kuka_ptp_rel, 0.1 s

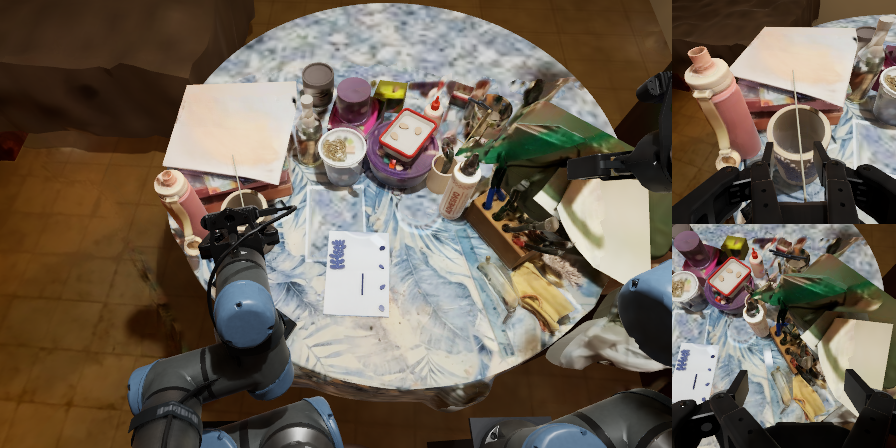R joints -72 -55 -111 -76 83 14, 381 -319 419, 48 2 -88, 2 -100 -1, 88. L joints -74 -63 -155 1 91 4, 409 255 221, 76 24 -60, 25 -97 -7, 39. Camera 32 58 940, 46 1 -89, -1 -100 -2

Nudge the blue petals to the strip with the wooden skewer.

L: PTP_REL {A1 -0.08, A2 -0.60, A3 -0.35, A4 1.24, A5 0.05, A6 -0.08}
L: GRIP(39.4)
